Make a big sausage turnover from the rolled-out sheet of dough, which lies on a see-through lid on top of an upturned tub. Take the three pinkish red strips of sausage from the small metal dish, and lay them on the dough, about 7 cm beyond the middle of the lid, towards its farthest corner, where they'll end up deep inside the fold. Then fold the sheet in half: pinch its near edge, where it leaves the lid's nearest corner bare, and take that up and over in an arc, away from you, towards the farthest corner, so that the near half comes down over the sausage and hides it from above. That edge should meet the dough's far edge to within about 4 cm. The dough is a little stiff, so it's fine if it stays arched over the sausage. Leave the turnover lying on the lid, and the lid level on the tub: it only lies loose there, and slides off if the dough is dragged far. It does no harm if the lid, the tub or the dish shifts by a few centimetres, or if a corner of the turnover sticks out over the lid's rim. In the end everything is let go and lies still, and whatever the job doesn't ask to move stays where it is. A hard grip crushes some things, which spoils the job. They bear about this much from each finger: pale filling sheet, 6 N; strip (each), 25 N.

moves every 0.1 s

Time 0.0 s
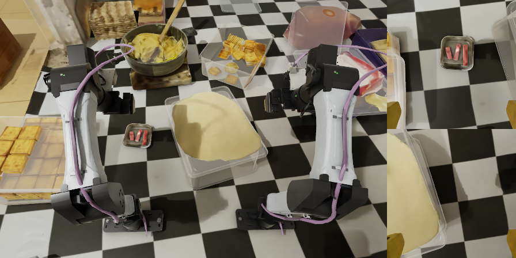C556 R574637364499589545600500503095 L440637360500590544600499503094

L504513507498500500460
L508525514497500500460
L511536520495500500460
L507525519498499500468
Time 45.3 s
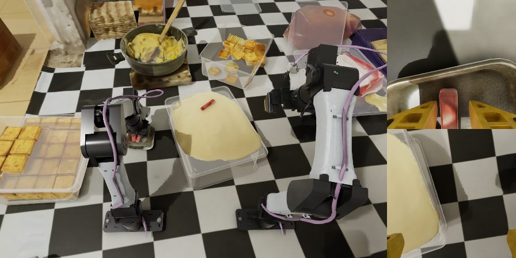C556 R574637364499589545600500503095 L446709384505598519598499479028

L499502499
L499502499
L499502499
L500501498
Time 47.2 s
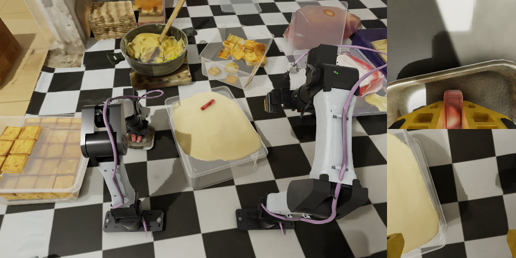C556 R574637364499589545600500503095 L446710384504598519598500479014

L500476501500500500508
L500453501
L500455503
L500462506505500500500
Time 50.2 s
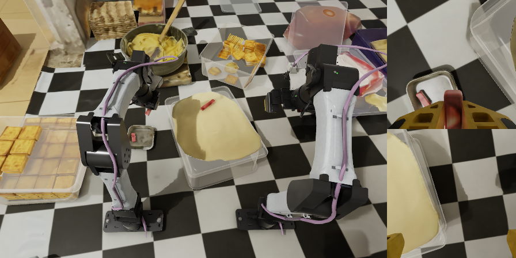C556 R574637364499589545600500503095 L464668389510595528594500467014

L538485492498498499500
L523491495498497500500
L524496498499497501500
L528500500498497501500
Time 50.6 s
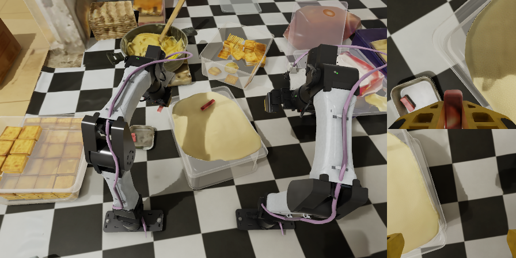C556 R574637364499589545600500503095 L474663389513595529594498465014

L535499502499498501500
L528499501
L527500502500498501500
L528501502501497502500
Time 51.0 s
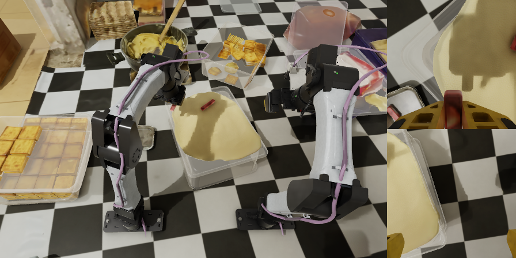C556 R574637364499589545600500503095 L487662390515594530593497462014

L535501505502498502500
L527503503
L529503504501498501500
L529503506502497501500
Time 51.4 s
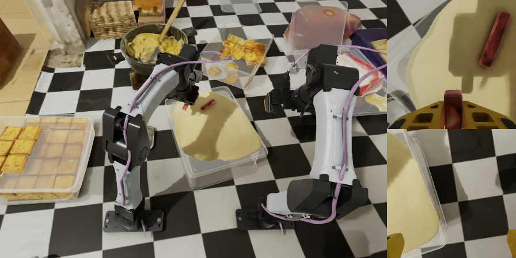C556 R574637364499589545600500503095 L499662391516594531592497460014

L535503509503498501500
L527504505502498501500
L530506505
L530506507502498501500
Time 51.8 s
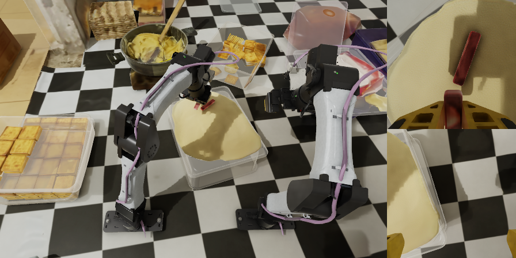C556 R574637364499589545600500503095 L510662392518593532591497458014

L537506509503498501500
L527508505502498502500
L528510504502498502500
L529511505502498502500
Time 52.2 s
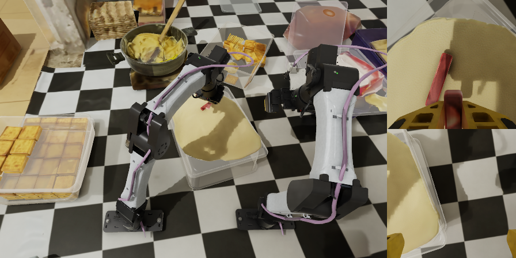C556 R574637364499589545600500503095 L522664394519592534590498456014

L535511508502498501500
L526512505
L521517502500499502500
L514519502500498503500
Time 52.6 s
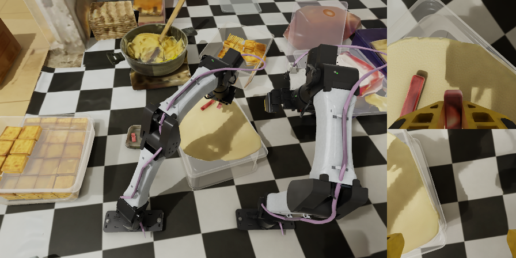C556 R574637364499589545600500503095 L532667396521591535589497454014

L514518504501498503500
L514518506502498502500
L514516505502498502500
L511512505503498501500
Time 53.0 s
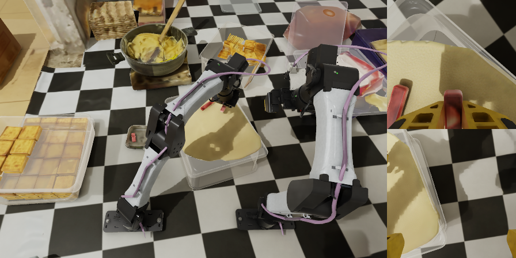C556 R574637364499589545600500503095 L536671396520592534588498453014

L509510506503498501500
L506508506503498501500
L503511505502497501500
L502514505501497501500
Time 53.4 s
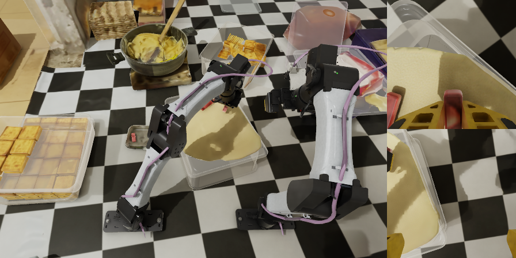C556 R574637364499589545600500503095 L538672397521591536588498453014

L501517504501497502500
L499517503500498503500
L498515502500498503514
L499512502501498502509
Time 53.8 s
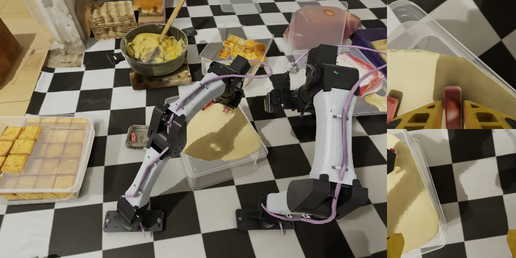C556 R574637364499589545600500503095 L539673397522591536588498453019

L498512502500498502500
L498511501500498503500
L498507501501498502500
L498507501501498502500
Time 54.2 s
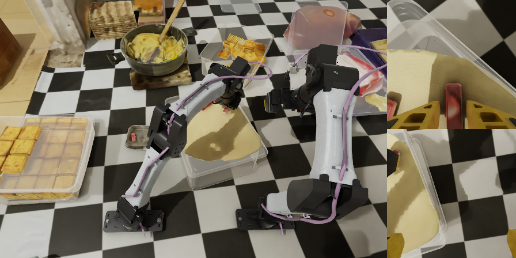C556 R574637364499589545600500503095 L539675397520591536589499454023

L498507501
L499502500
hold
hold
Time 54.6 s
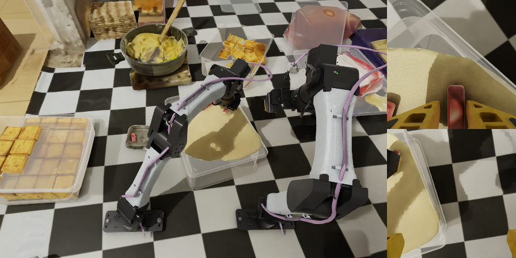C556 R574637364499589545600500503095 L538676398519591537589500455023

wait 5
L498488497
L497478494
L496472492
L496467492
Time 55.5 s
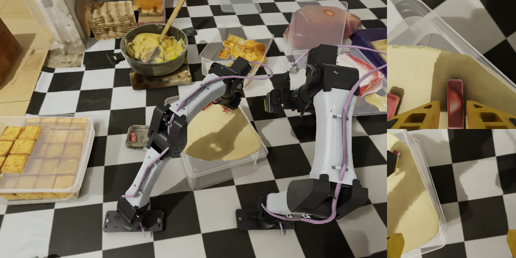C556 R574637364499589545600500503095 L538674397519591537589500455023

L484475497499507501507
L471482504497514502507
L465488507497519502505
L463488510498520501500
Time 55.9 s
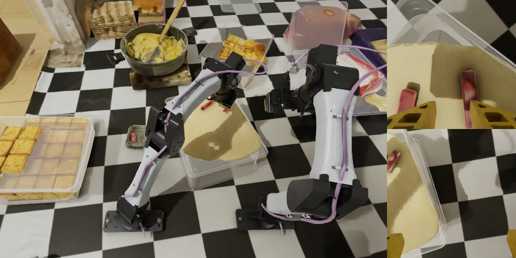C556 R574637364499589545600500503095 L532672398519593532585501447030

L469488507499519500500
L485486500500516499500
L491488497499515499500
L493490495499514498500
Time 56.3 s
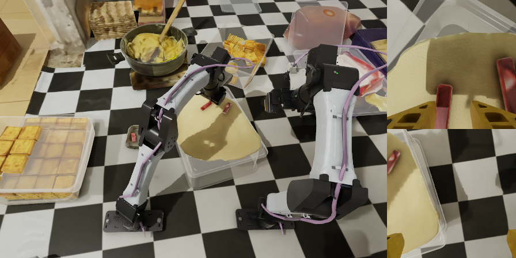C556 R574637364499589545600500503095 L525672401521594528578501437030

L491490497499512498500
L490491498499510498500
L488490500500509498500
L488491499499509499500
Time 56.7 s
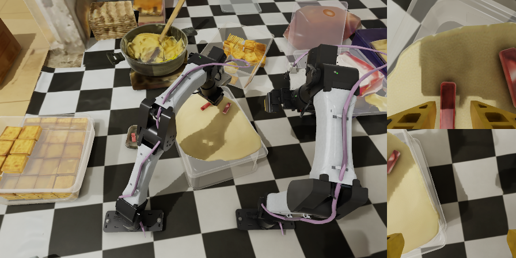C556 R574637364499589545600500503095 L523673401523594525573500432030

L490491499499509499500
L492490498500508498500
L495489499500506497500
L497489498500505497500
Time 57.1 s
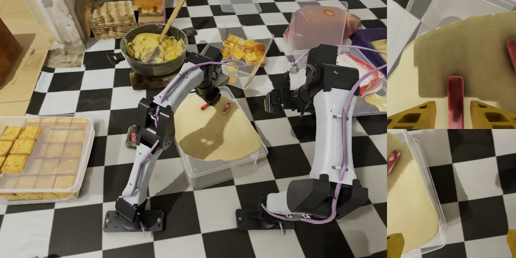C556 R574637364499589545600500503095 L520674401524594523569500428030

L498489497500504497500
L499489497500503497500
L498489498500502497500
L498489498500502498500
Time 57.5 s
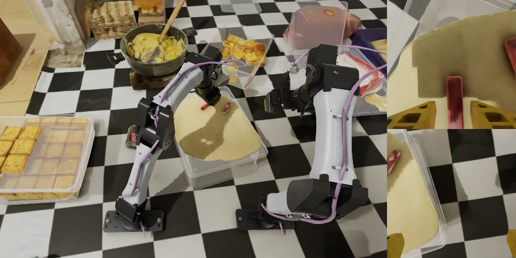C556 R574637364499589545600500503095 L520674401525594522568500427030

L498489498
L499489498
L500489499
L501490500
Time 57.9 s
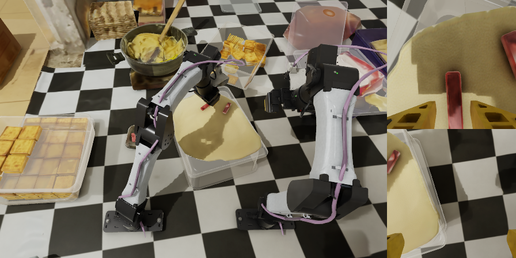C556 R574637364499589545600500503095 L520672400526594521567499426030

L501493501
L501497502
L500502501
L500503500
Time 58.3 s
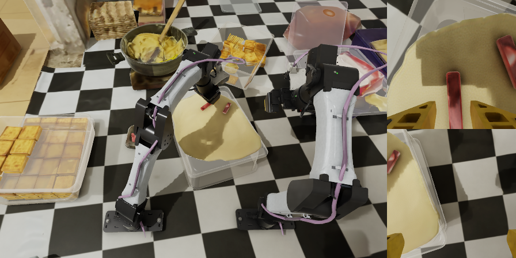C556 R574637364499589545600500503095 L520670401527594523567499426030

L500504500
L500503500
L500503500
L500503500
L500503500
L500503500
L500503500
L498508498500498500500
L497512496
L496513495500497500500
L498505498502496499500
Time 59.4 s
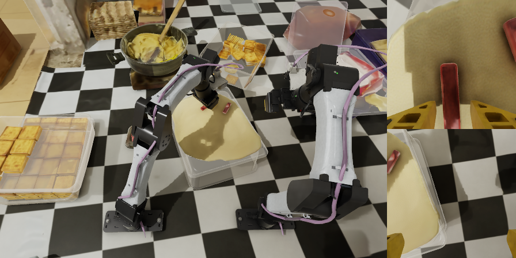C556 R574637364499589545600500503095 L518676398525595519567497426030

L501500502504496498500
L501499504504497498500
L502501504504498498500
L502504504503498499500
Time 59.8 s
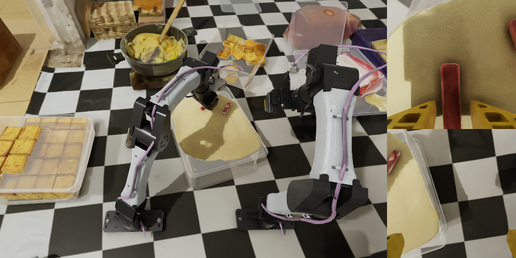C556 R574637364499589545600500503095 L518677398525594521569498427030

L501502502
L501501502
hold
hold
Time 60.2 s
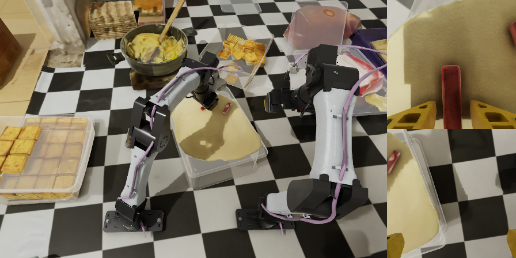C556 R574637364499589545600500503095 L519677398526594522569498427030

hold
hold
hold
hold
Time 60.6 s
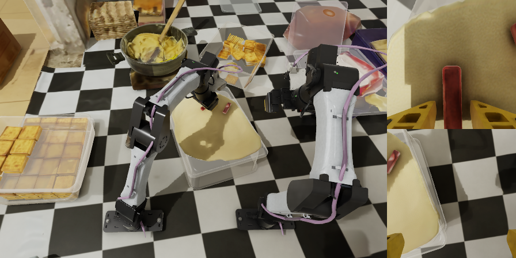C556 R574637364499589545600500503095 L519677399526594523569498428030

hold
hold
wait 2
L499500500500501500495
L500500500500501500495
